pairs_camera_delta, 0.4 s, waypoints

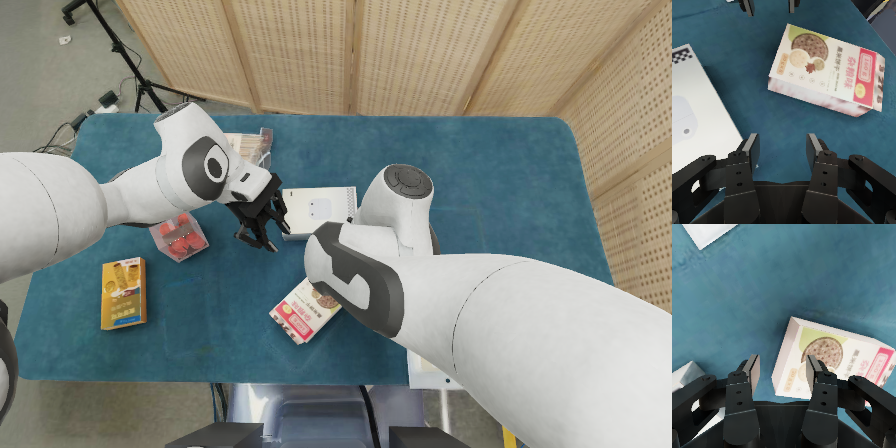R 34 96 767, -19 47 86, -46 73 -51, 42. L -129 29 795, 41 64 65, -49 76 -44, 43. Camera 847, 0 -37 -93

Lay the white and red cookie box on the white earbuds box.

R: position x=-18 y=+77 z=-19 rotation rx=-2.4 ry=+5.5 rz=+11.1 grip=-1 | L: position x=+17 y=+54 z=-7 rotation rx=+4.2 ry=+7.9 rz=+9.0 grip=-1
